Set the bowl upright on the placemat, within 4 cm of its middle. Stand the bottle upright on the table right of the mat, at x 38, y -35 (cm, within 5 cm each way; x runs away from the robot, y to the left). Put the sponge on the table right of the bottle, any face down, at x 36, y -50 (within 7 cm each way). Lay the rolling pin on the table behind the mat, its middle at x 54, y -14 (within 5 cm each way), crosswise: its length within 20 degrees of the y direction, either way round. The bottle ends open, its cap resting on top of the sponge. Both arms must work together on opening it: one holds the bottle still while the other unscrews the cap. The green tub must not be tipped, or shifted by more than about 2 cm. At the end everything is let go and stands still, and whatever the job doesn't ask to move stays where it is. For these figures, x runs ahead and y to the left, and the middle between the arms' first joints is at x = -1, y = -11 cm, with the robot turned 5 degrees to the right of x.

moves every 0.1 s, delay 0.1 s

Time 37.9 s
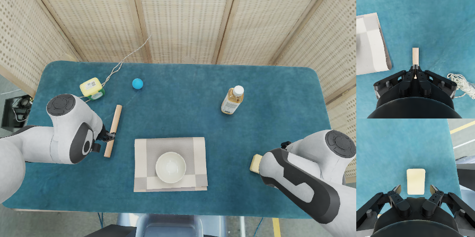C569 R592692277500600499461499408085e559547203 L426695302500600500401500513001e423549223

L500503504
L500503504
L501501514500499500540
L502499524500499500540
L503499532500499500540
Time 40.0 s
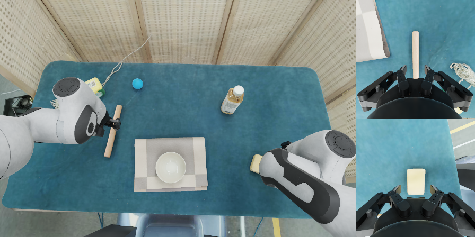C569 R592692277500600499461500408085e559547203 L428697316501600500401501512055e422554233

L500506505
L499504503
hold
hold
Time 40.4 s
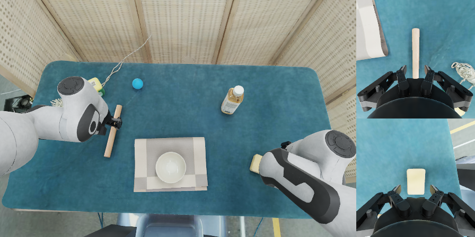C569 R592692277500600499461500408085e559547203 L428699318501600499401501512055e422555235

L500497499
L500497499
L501497499
L500497499
L500497499
L500497499
L500498499
L500498498
L500498498
L500499498
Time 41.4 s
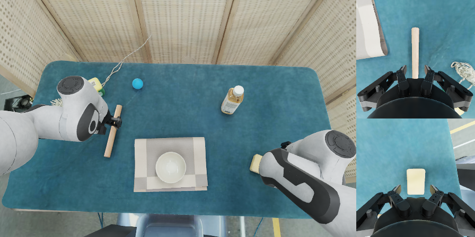C569 R592692277500600499461500408085e559547203 L428699318500600499401500511055e422555236

L500500497
L501500497
L501501497
L501500498
L500500499
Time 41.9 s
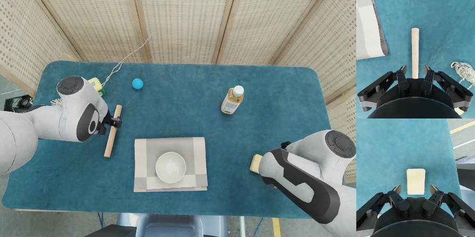C569 R592692277500600499461500408085e559547203 L428699318500600499401500512055e422555235

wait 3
L501508497
L502516495
L502524496
L501530499
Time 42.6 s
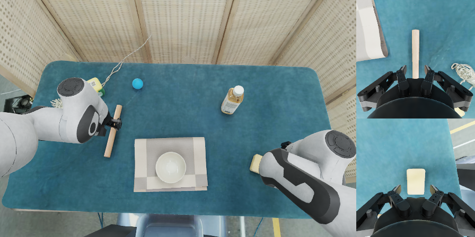C569 R592692277500600499461500408085e559547203 L428700316500600499401501512055e422556236

L500531502
L499529504
L499524506
L499519507
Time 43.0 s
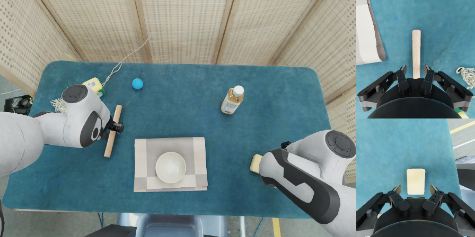C569 R592692277500600499461500408085e559547203 L429706314501600499401501512055e421558239

L499514508
L499511508
L499509509501499501460
L498508509501499501460
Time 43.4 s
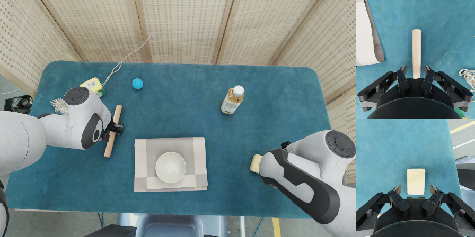C569 R592692277500600499461500408085e559547203 L429708314501600499401501512051e421559240

L499508509501499500460
L499508509501499500460
L499508508501499500467
L499507506500500500476
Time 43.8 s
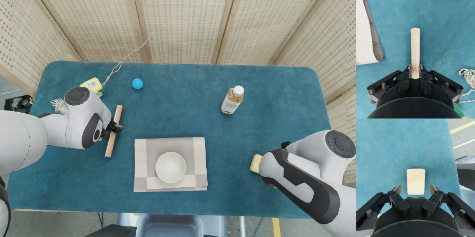C569 R592692277500600499461500408085e559547203 L428708315500600500401500512023e421559241

L499507504500500500477
L499507504500500500477
L500507502
L500507501
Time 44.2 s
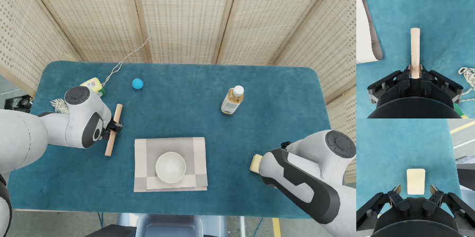C569 R592692277500600499461500408085e559547203 L428708316500600500401500512023e421559241

L500507501
L500507501
L500499501
L500490501
L500479501
L500469500
L500459498
L500452495
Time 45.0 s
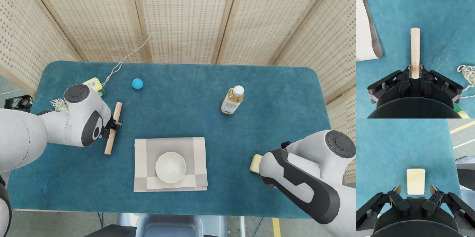C569 R592692277500600499461500408085e559547203 L428705318500600501401500511023e422558239

L502459493
L502470491
L502481490
L502489488498501498490
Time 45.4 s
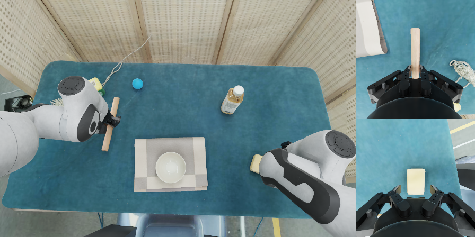C569 R592692277500600499461500408085e559547203 L428697319499600502401499510023e423555235

L502491488497501498490
L502491488497501498490
L501491490
L500491493
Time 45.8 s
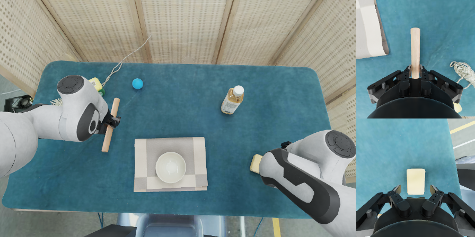C569 R592692277500600499461500408085e559547203 L428696318500600499401500511023e423554234

L499494495
L500497497
hold
hold
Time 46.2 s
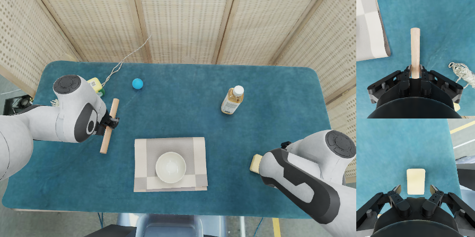C569 R592692277500600499461500408085e559547203 L428694316500600499401500511023e423553231

L501502502
L500502502
L500502502
L500502502
L500502502
L500502502
L500502502
L500502502
L500502502
L500502502
L500501503
L500501503
L500500503
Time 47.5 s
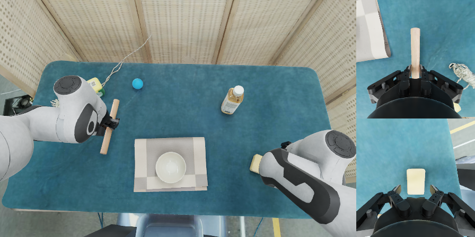C569 R592692277500600499461500408085e559547203 L428695316500600499401501511023e423553231

L500500503
hold
hold
hold
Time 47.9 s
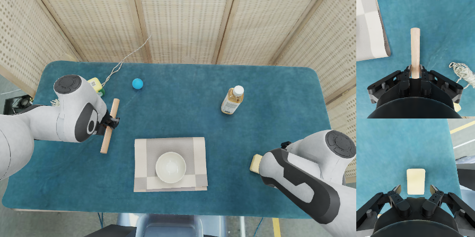C569 R592692277500600499461500408085e559547203 L428695316501600499401501511023e423553232

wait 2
L510496501501493500490
L520491502501487500490
L531486504500480500490
L540481504500476501490
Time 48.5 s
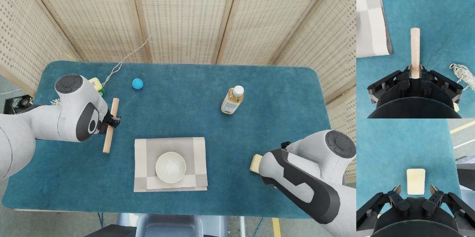C569 R592692277500600499461500408085e559547203 L432694318501600500400501501023e424553232

L543477503500474501490
L542475502499473501490
L540475501499473501490
L538476500499472501490
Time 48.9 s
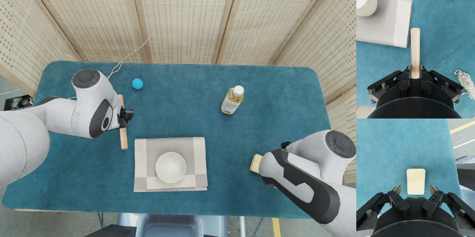C569 R592692277500600499461500408085e559547203 L445690320501600500403501475023e428553231

R496492508500498500500 L537480500499472501490
R492484515500497500500 L538483500499472501490
R488475524500495501500 L538487500499472501490
R485468530500495501500 L538490500499472501490
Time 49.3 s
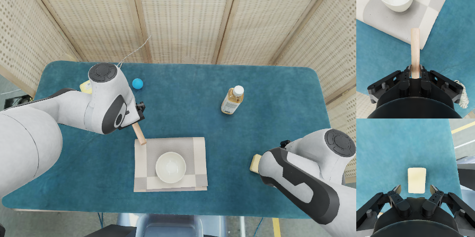C569 R590690280501600501463501407085e558547202 L457685321501600501414501449023e431553230

R484465533499494501500 L537494501499472501490
R483464534499494500500 L537498503498472501490
R483465533498494500500 L537504504498472501490
R483466532498495500500 L537509506498473501490
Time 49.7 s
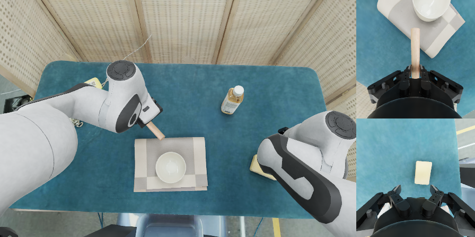C569 R585680289500600502469502405085e556546200 L469684321501600501431501427023e435554231

R484468532497495501500 L537514506498473501490
R485468532497495500500 L536516506498472501490
R484470534497495500500 L536519507499472501490
R484471535498495500500 L537520508499472502490
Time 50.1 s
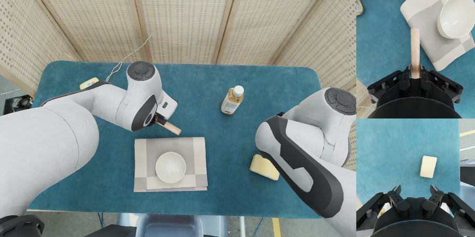C569 R581670299500600502475502403085e554546199 L481688322501600500454501411023e439557235

R483475537498495500500 L537522509499473502490
R483478539497495500500 L538524510500473502490
R483484542497495500500 L536528510500474501490
R483488544496495500500 L534532510500475501490
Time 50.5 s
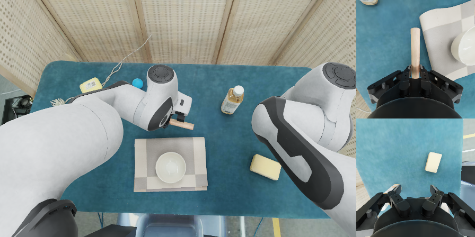C569 R575660308500600503481503402085e554546202 L492694323501600499480499402023e446562241

R483493546496495500500 L526537510501481501490
R483496548496495500500 L519541509501486501490
R483500549496495500500 L511535508501492500490
R483502550496494500500 L505527507501495500490
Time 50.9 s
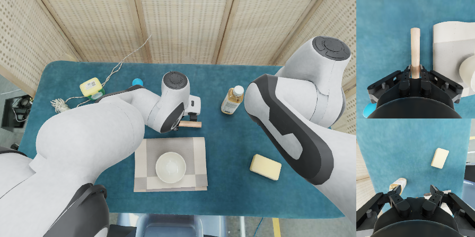C569 R568656320499600503487503401085e554549209 L499705323500600498495498400023e451568246

R484505550496494499500 L502517507502497500490
R484507550496494499500 L501509507
R485510550497495498500 L501508505502498500531
R486512550497495498500 L502508503501499500532
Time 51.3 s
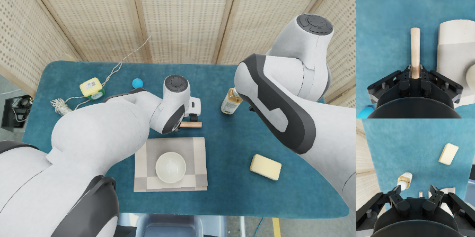C569 R562655333498600503493503400085e554553218 L499708324500600499497499400023e453571248

R490520544497495497500 L502497503501499500531
R494527537496496497500 L502485503501499501523
R500524525496497496500 L502473503501499500515
R505519516496498496500 L501466501501499501506
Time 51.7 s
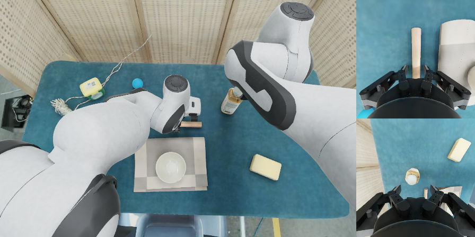C569 R556659343496600503497502400085e554558227 L500707326501600499498499400055e452571248

R508511510497499496500 L499464497
R509506506497499495500 L498471495
R509504504497500495500 L497475493
R509505503497500495500 L497479492
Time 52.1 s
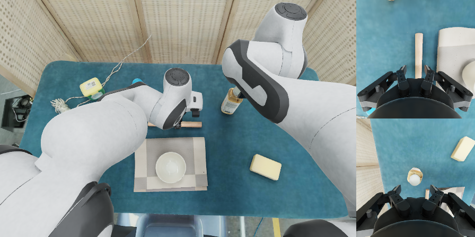C569 R557661345497600502498501400085e555561230 L501700327501600501498501400055e452568245

R507506504498500496500 L496482492
R504506503 L496483492
R502504502 L496483492
L496483492
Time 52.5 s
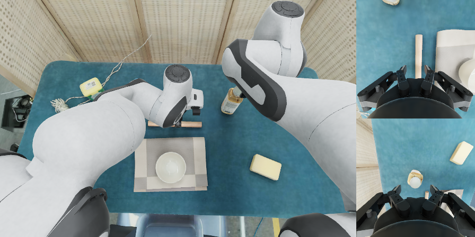C569 R558663346500600500499500400085e555562232 L501696327501600500498500400055e451566244

L496483492
R501498499 L496484492
R501498499 L496487491
R501499498 L496490491
